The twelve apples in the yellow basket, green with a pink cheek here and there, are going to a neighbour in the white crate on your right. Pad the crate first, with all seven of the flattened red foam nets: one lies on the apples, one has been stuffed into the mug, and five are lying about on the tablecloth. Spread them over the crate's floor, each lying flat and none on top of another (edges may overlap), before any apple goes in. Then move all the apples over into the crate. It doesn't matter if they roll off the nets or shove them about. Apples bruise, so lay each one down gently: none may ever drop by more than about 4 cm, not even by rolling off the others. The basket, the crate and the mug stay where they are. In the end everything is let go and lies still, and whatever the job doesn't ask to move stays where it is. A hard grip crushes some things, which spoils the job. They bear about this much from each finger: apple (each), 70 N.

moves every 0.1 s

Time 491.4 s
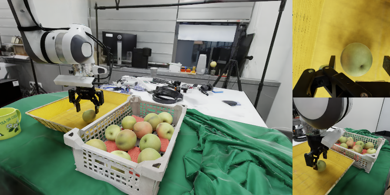C519 R440573395500600499400500509081e435424315

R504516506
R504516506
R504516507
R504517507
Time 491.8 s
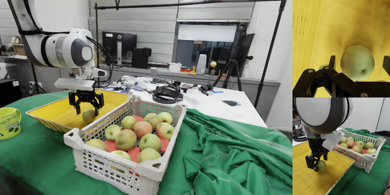C519 R440577395500600499400500510081e435426317

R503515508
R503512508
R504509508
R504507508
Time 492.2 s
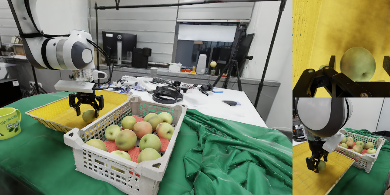C519 R440578395500600499400500509081e435427318

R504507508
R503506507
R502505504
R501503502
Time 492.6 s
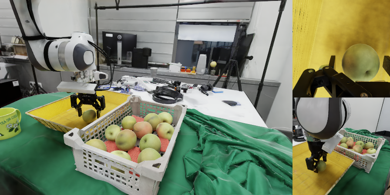C519 R441580397500600500400500508081e435428319

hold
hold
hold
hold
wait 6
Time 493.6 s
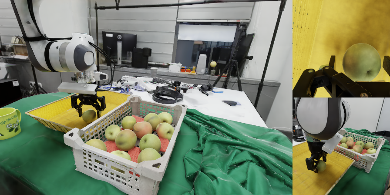C519 R441580397500600500400500507081e435429320

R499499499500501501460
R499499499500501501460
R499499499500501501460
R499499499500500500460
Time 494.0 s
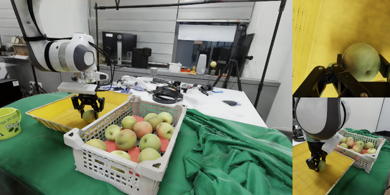C519 R441580397500600500400500508060e435429320

R499499499500500500460
R500499499500500500460
R500499499500500500460
R500499499500500500460
